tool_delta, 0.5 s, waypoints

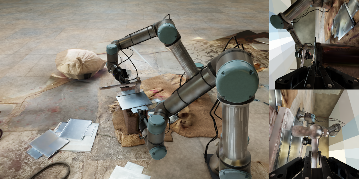R -46 653 1107, 40 -1 -92, 12 -99 6, 22. L 26 729 936, -26 1 97, 0 100 -1, 5. Camera 908, 0 53 85, 100 0 0

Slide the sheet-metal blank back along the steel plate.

R509547502500500500478 L500500500500500500495
